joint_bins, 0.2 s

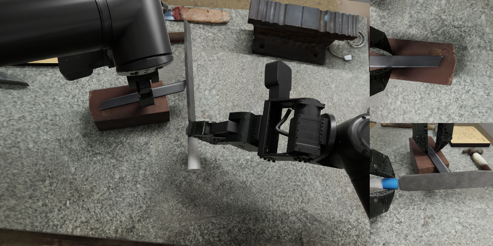R joints -21 -33 25 -97 -126 58 -47, 398 -26 71, 16 70 -70, 1 -71 -70, 19. L joints -98 17 -108 -82 -109 -73 23, 476 82 79, 0 0 -100, 95 32 0, 21. Camera 143 1 855, 33 -1 -94, 7 -100 3

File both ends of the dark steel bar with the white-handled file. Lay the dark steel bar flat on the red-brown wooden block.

98 139 139 169 130 144 136 0 128 128 128 128 128 128 128 0
